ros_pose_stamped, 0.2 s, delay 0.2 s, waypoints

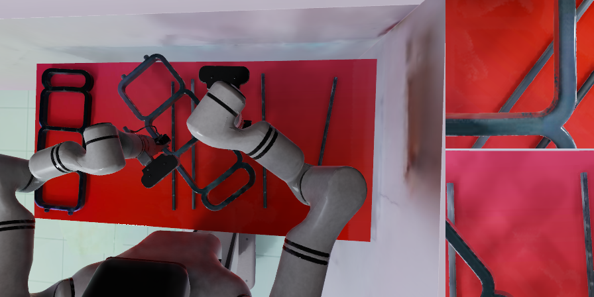R 361 -128 158, 1 0 -100, 0 -100 0, 41. L 301 96 91, 0 1 -100, -65 76 1, 14. Camera 301 -181 858, 0 12 -99, 3 -99 -12
right_pose: {position: {x: 0.3606, y: -0.1283, z: 0.1581}, orientation: {x: 1.000, y: -0.002, z: 0.003, w: 0.002}}
right_gripper: {position: 0.0410}
left_pose: {position: {x: 0.3014, y: 0.0958, z: 0.0914}, orientation: {x: -0.345, y: 0.938, z: 0.005, w: 0.001}}
left_gripper: {position: 0.0142}

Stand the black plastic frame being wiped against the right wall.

right_pose: {position: {x: 0.3607, y: -0.1262, z: 0.1435}, orientation: {x: 1.000, y: -0.002, z: 0.003, w: 0.002}}
right_gripper: {position: 0.0415}
left_pose: {position: {x: 0.3472, y: 0.0585, z: 0.0966}, orientation: {x: -0.077, y: 0.997, z: 0.003, w: 0.000}}
left_gripper: {position: 0.0000}
